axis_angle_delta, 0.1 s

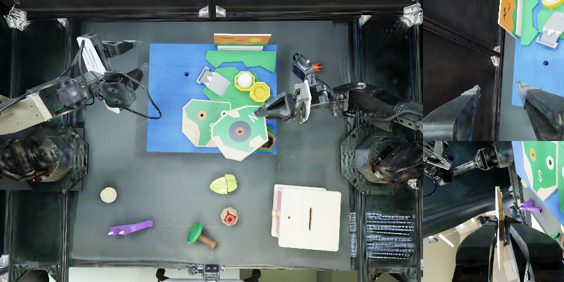R 105 -110 195, -13 98 -14, -23 -17 -96, 5. L 217 149 268, 56 -65 -51, -75 -14 -64, 40. Camera 6 -14 861, 5 2 -100, 0 -100 -2

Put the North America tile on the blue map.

right position: 3.8 1.8 2.2; rotation: 0.10 0.38 -0.92 10.4; gripper: 0.0
left position: -0.2 0.0 0.8; rotation: -0.46 -0.68 -0.57 10.6; gripper: 4.0
